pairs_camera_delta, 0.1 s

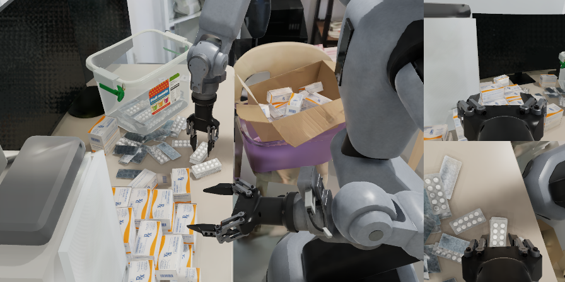R -30 32 1237, -5 83 56, 91 27 -32, 44. L -27 126 789, -91 3 42, 31 -63 71, 90. Camera 847, 0 -76 -65

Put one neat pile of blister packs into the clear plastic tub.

R: position x=-1 y=+2 z=+2 rotation rx=+0.4 ry=-0.1 rz=+0.1 grip=-5
